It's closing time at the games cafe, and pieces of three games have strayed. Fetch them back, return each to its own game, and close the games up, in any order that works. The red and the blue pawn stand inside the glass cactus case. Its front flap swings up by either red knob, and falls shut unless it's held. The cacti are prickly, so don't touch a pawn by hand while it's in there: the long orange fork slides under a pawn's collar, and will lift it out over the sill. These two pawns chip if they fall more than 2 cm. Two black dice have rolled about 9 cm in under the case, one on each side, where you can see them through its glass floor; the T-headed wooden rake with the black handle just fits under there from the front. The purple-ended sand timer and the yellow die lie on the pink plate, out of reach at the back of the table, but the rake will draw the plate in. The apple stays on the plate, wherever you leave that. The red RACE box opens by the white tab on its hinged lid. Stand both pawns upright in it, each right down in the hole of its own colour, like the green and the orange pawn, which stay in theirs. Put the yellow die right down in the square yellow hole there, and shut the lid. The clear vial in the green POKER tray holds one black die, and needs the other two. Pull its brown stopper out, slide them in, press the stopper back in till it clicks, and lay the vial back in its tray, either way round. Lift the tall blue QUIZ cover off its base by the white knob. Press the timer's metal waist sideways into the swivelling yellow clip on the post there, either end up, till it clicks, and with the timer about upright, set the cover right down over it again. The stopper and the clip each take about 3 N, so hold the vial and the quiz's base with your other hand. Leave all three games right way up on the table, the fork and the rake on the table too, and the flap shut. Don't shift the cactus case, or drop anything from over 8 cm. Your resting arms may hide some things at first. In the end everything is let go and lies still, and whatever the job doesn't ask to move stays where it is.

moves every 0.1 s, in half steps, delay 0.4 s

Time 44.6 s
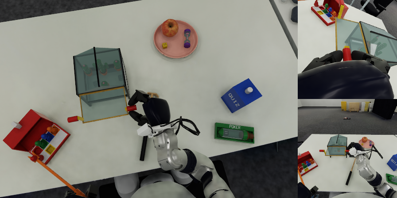C574 R486645284416552518492456590016e540656241 L448671216481597514557499582014e466648157

R502524497498498499490 L494502508
R506546495 L488504513
R506558499 L480506517
R504556505 L478506516
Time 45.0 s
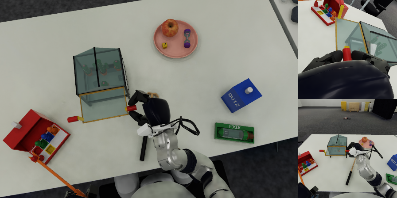C574 R486645284416552518492456590016e540656240 L448671216481597514557499582014e465648157

R502554511 L477506518499500502490
R501552518 L477506518
R499550524 L476506519
R497550530 L477508518
